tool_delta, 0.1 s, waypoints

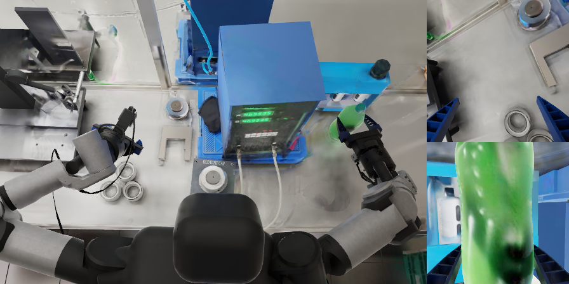R 492 1130 505, -21 30 93, -97 1 -22, 80. L -292 1066 410, 1 84 54, 89 24 -40, 99. Camera 1268, 0 94 34, 100 0 0

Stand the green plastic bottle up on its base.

R503501500500500501522 L500500499500501500501
